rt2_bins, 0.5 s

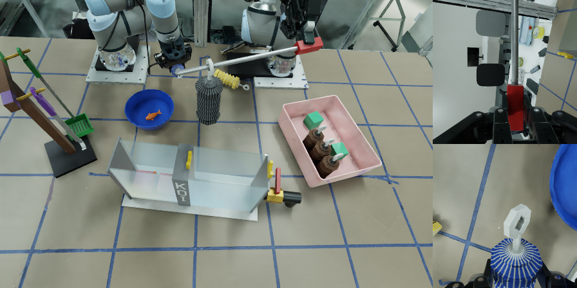R 140 -93 122, -19 6 -98, 34 -93 -13, 53. L 459 214 494, 94 10 -34, -33 -11 -94, 21. Camera 874 6 796, -50 7 -87, 2 100 7

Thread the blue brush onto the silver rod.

0 188 130 167 162 75 153 218 128 128 128 128 128 128 254
